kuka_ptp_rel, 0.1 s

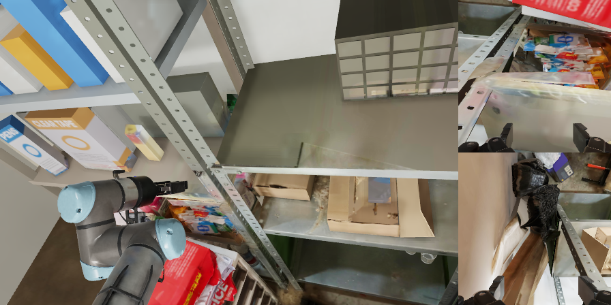R joints 45 -127 111 -94 -70 -42, 372 -360 428, 47 1 -88, -1 100 1, 87. L joints 104 -98 122 -150 -102 7, 498 512 287, 60 -6 -80, -3 100 -10, 74. Camera 140 -3 929, 54 43 -73, 24 -90 -35

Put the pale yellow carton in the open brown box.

L: PTP_REL {A1 1.59, A2 2.63, A3 -3.03, A4 -1.33, A5 1.15, A6 -0.42}
